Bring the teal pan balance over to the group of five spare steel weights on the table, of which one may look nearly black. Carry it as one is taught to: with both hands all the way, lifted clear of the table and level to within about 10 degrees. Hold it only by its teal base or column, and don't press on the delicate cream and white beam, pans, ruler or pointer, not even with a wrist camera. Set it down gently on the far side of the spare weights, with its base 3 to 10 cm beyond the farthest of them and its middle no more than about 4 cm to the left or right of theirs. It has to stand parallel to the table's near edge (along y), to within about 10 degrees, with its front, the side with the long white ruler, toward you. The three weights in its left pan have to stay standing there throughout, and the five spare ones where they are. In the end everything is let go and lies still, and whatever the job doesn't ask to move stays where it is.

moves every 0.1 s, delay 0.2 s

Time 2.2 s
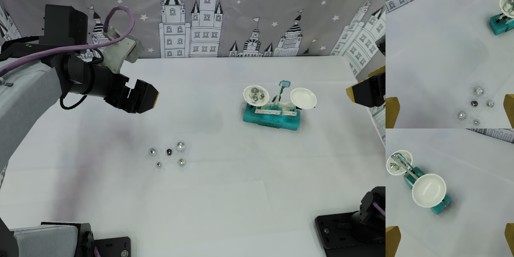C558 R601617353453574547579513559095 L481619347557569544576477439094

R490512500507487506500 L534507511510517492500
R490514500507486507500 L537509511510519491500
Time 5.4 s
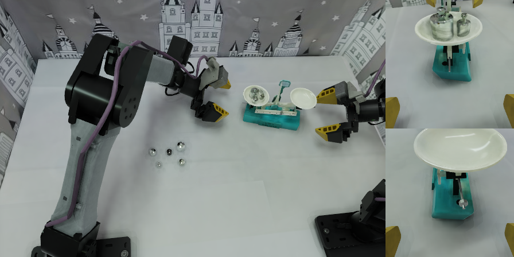C558 R592650355415549519520497598095 L534651364594533488488498401094

R493493496495500506500 L504499495497504497500
R493493495495500506500 L504499495497504497500
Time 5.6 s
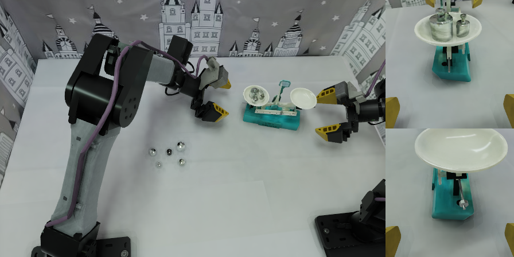C558 R592650355415549519520497598095 L534651364594533488488498401094

R493493495495500506500 L504499495497503497500
R493493496495500506500 L503499494498503497500
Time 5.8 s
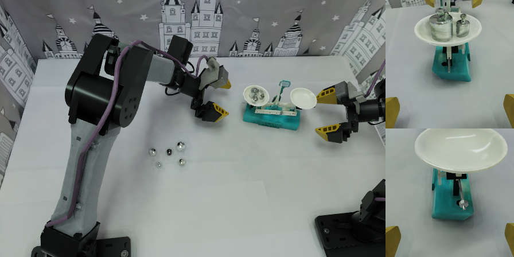C558 R592650355415549519520497598095 L534651364594533487487498401094

R493493496495500506500 L503500494497503497500
R493493495495500506500 L503500494497503497500
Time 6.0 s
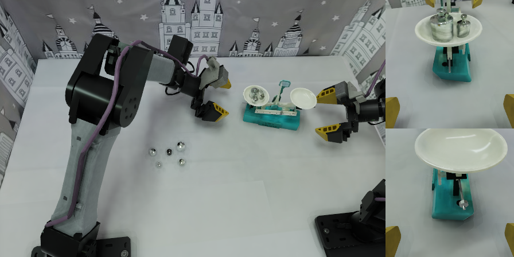C558 R592650355415549519520497598095 L534651364594533488487499401094

R494493495495500506500 L503499494498503497500
R494493495495500506500 L503500494498503497500
R494493496495500506500 L503500494498503497500
R494493496495500506500 L503500494497503497500
R494493496495500506500 L503500494497503497500
R493493495495500506500 L503500494497503497500
R493493495495500506500 L503500494497503497500
R493493495495500506500 L503500494497503497500
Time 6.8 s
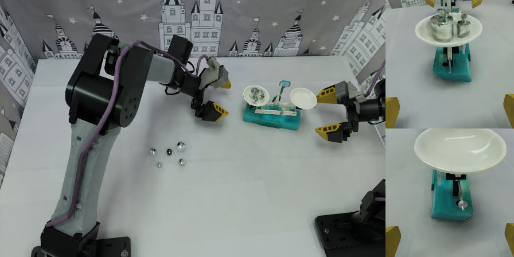C558 R592650355415549519520496598095 L534651364594533488487499401094

R493493495495500506500 L503500494497503497500
R493493495495500506500 L503500494498503498500
R494494495495500506500 L503501496498502498500
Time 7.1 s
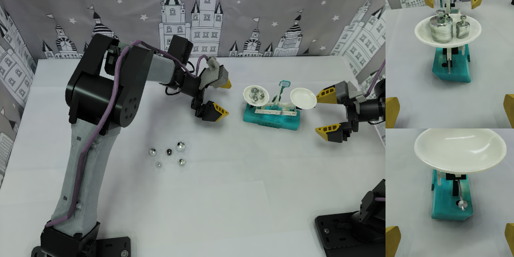C558 R592650355415549519520497598095 L534650364594532486486498401094

R496496496496500504500 L502499498
R498498497497500503500
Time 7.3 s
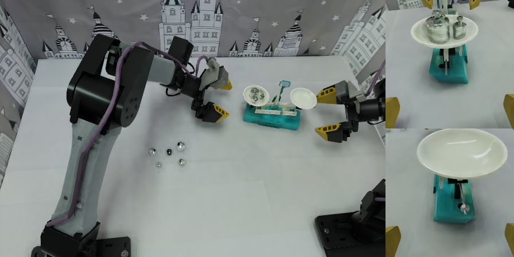C558 R591649355414547518520499598095 L535651363594531485485497401094

R499498498
hold
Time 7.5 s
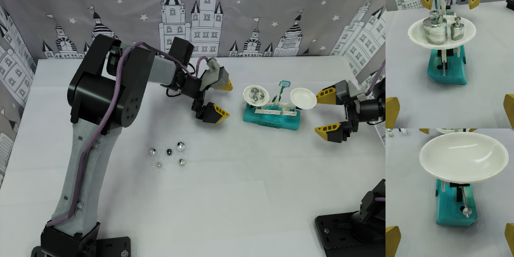C558 R591649354413546517520501598095 L535651362594530484485497401094

hold
hold
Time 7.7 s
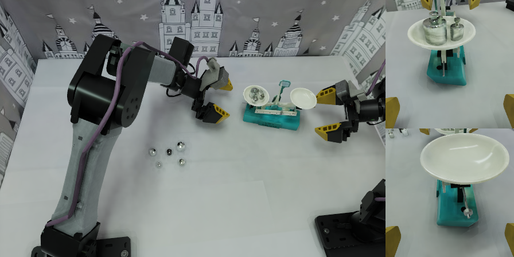C558 R591649354413546517520501598095 L535650362594530484485497401094

hold
hold
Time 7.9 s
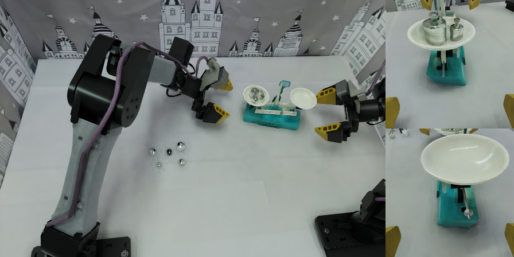C558 R591649354413545517520502598095 L535650362594530484485497401094

hold
hold
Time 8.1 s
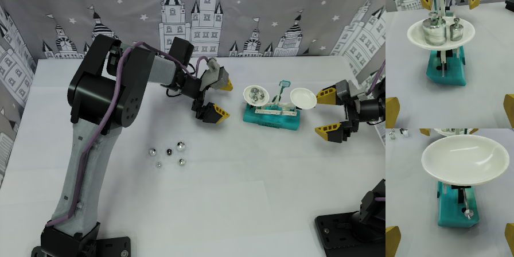C558 R590648354412545517520502598095 L535650362594530484484496401094

hold
R497505502501500502500 L506503500
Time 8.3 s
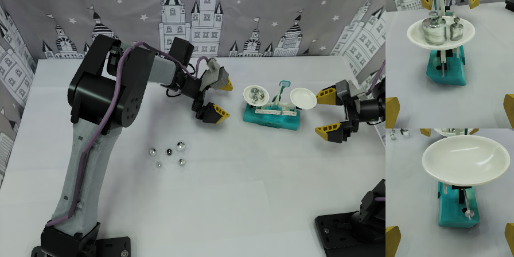C558 R590648354412545517520502598095 L535650362594530484484497401094

R494509504501500503500 L512506500
R489516507503500505500 L521512499
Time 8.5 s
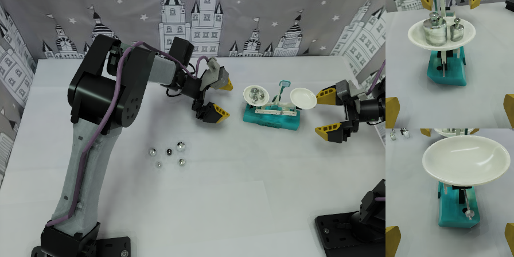C558 R590648354412545517520503598095 L535650363594530484485497401094

R486520509504500507500 L527515499501500499500
R484524509505501508500 L529517500
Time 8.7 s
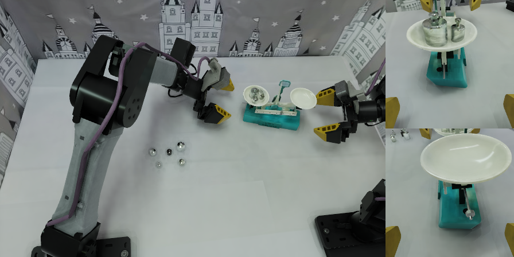C558 R589650355411542516519504598095 L538652362594529483484496401094

R484526507505501508500 L528517503
R486522506505501507495 L523514506503497499500
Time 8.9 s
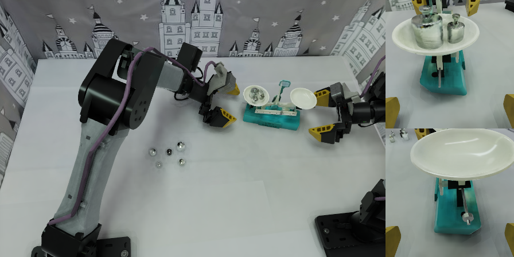C558 R587654356409538516519503598095 L542655360594528481481495402094

R489517506505501506495 L520510508503496499500
R492510506505502504491 L514505508503496500490
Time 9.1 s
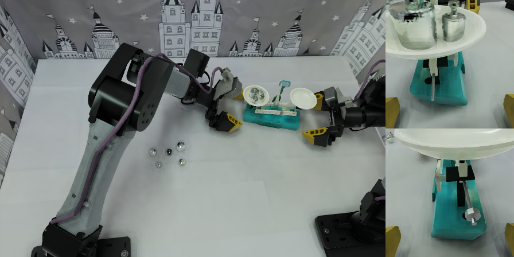C558 R584658356408535516518503598093 L547658359594527480481495402094

R494505504503502502494 L511503508502496501490
R495503501502501501486 L506502507502496502483
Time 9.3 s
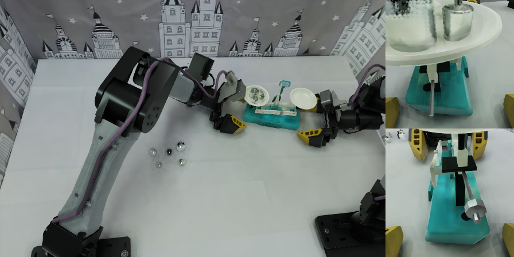C558 R583660357407532518519501598087 L549659359595526481481497402090

R497503499500500499489 L503502507502496502488
R498502498500500499483 L501502507502497502482
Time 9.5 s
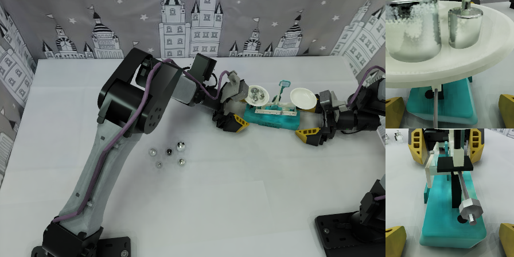C558 R582660358406530519520500598080 L551659360595526481481496402080

R499502497499500499488 L500501506502497502488
R499501497499500498483 L500501506502497502484
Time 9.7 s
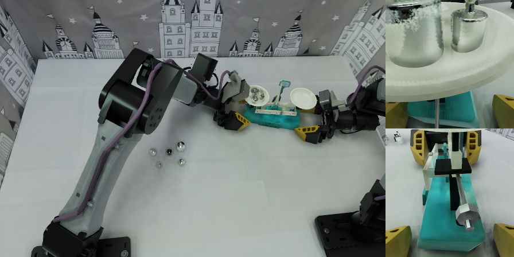C558 R582660358406529519520500598069 L551659360595526481481497402069

R498500497499500498489 L499501503501497502489
R499500498500500498485 L499500502500498502485
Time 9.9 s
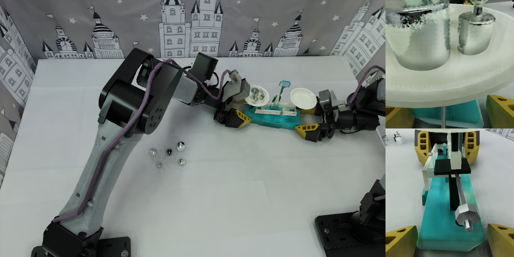C558 R582660358406529519520500598058 L551658361595527483482498402059

R499499498500500498487 L499500501500498501487
R499496498501500498487 L499496501500498501487
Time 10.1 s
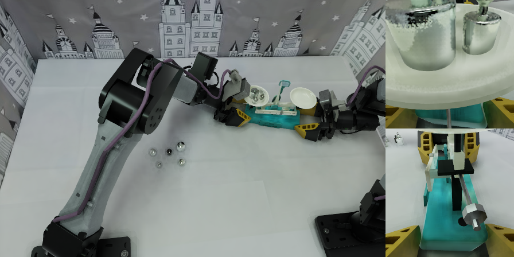C558 R582659358406529519520501598057 L551658361595527483483498402057

R499493498501500498487 L499493501501498502487
R499487498 L499487501
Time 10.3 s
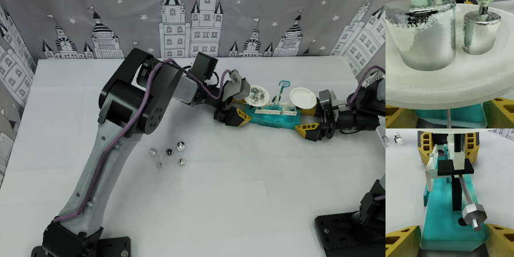C558 R582659358406529519520501598057 L551658361595527483483498402057

R499481498502500498490 L499481501502498502490
R499477498503500498490 L499476501502498502490
R499474499504500499490 L499472501503498502490
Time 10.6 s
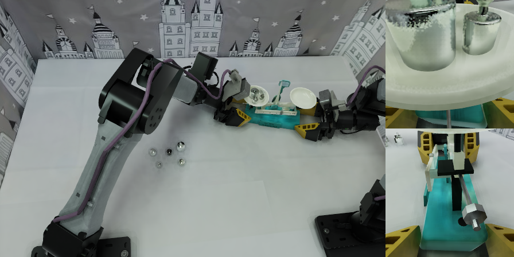C558 R582659358407530519520501598057 L551658361595527483483497402057

R499477500504500500490 L499474501504498501490
R499482500504500501490 L499479502504498501490
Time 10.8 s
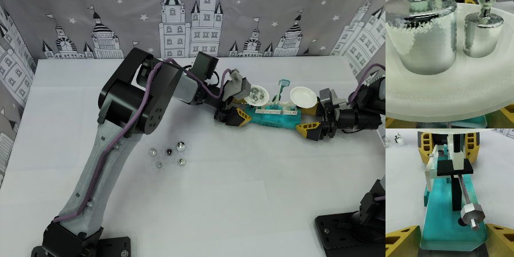C558 R582657357407531519520502598056 L551657361595527482483497402057

R499487500504500501490 L499483502503498501490
R499488500504500501490 L499484502503498501490
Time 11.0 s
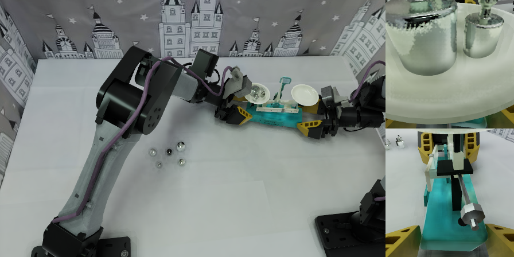C558 R582656357407531519520502598056 L551655361595527482483497402057

R499488500504500501490 L499484502503498501490
R499488500504500501490 L499484502503498501490
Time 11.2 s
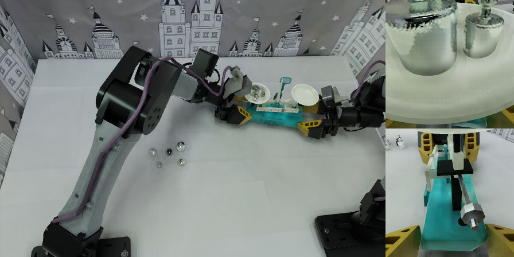C558 R582656357407531519520502598056 L551655361595527482483497402057

R499488500504500501490 L499484502503498501490
R499488501505500500490 L499485502504498501490
R499491501504500500490 L499488503504499501490
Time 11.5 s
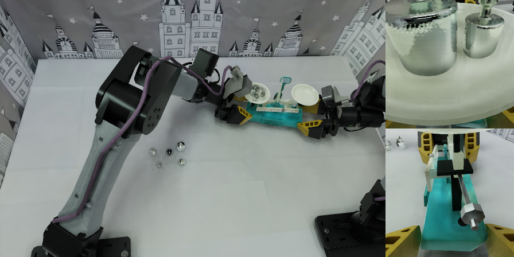C558 R582655357407531519520502598056 L551655360595528483483497402057

R499495501503500501490 L499492503
L499496502
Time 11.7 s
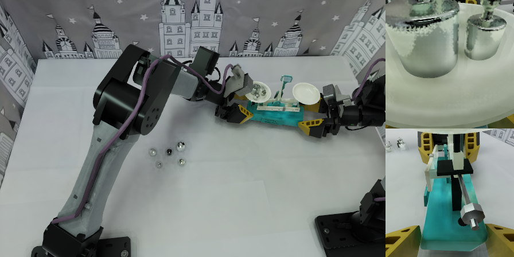C558 R582653357407531519520499598056 L551652360594528484483499401056

L499497502
L499497503
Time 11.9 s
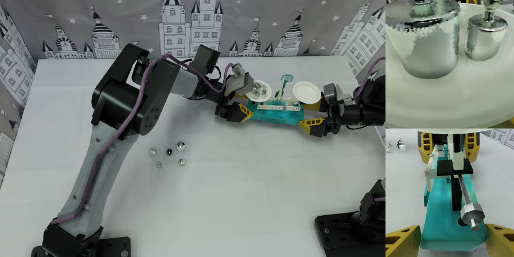C558 R582652357407531519520499598056 L551652360594529484484499401056

L499497503
L499497502
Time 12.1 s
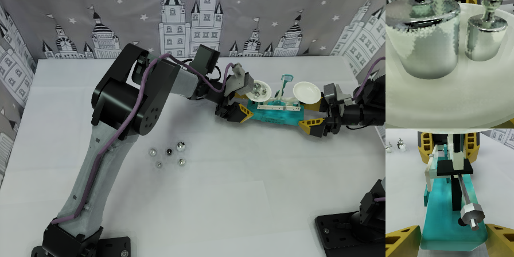C558 R582652357407531519520499598056 L551652360594529484484499401056

L500497502
L500497502
L499497503
L499497503
L499497503
L500497502
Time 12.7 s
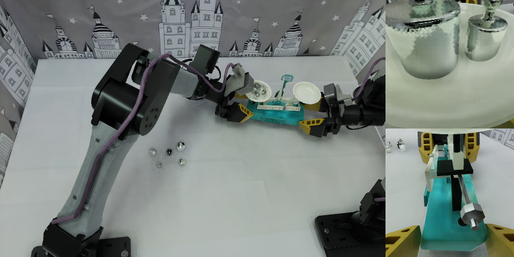C558 R582653357407531519520499598056 L551652360594529484483499401056

L500497502
L500497502
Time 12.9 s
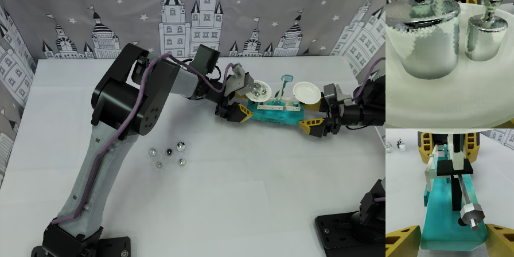C558 R582653357407531520520499598056 L551652360594529484484500401056

L500497502
L500497502
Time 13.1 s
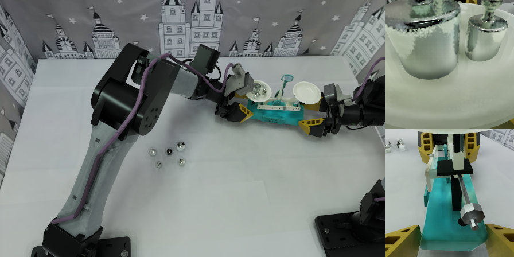C558 R582652357407531520520498598056 L551652361594529484484500401056

R500496501 L500493502
R500492501 L500489502
R497487501 L497484501
R495483501 L495480501500499499490
R489481501500499499490 L489478500
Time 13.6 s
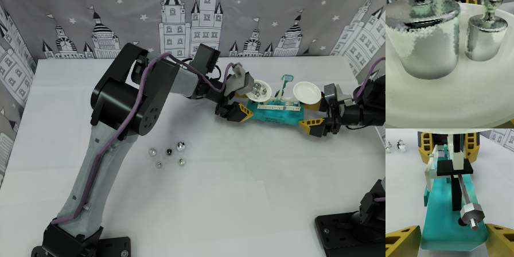C558 R582652357407530520520498598056 L551651360594530484484500401056

R483481501499498499490 L484478498500498498490
R475486501498497499490 L476484497499498498490
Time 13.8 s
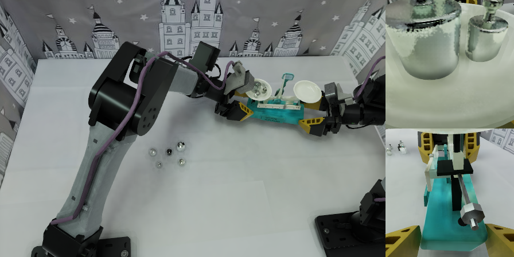C558 R581650357407530520520497598056 L550649360594530485484500401056

R469491501498497499490 L470489497499497498490
R464495502498497499490 L465492497499497497490
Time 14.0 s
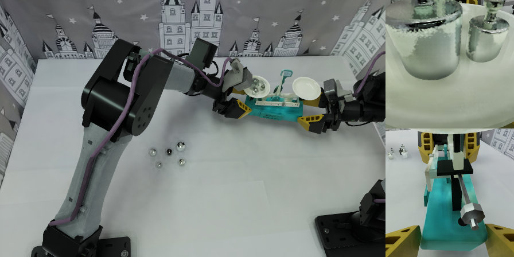C558 R577647357406530518518497598056 L547646360594531487486500401056

R460497503499496499490 L461494497500497497490
R456497506500496498490 L457494499502496497490
